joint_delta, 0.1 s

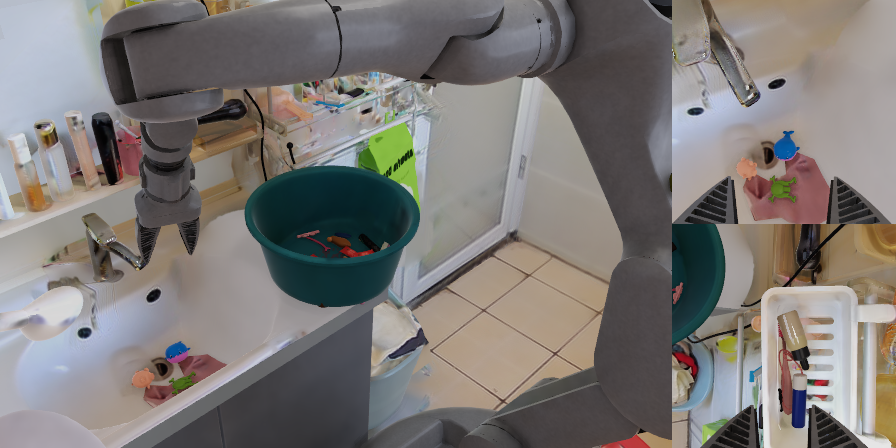R joints 72 -59 -104 -138 35 -67 41, 567 -128 464, 57 13 -81, 81 9 58, 37. L joints -73 83 146 -110 -101 46 19, 495 398 173, 34 -2 -94, -23 -97 -6, 67. Base. Camera -430 743 876, 65 -51 -57, -62 -79 0

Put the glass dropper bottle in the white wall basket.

R502500500500500501500501 L500500500500500500500502 B500500500
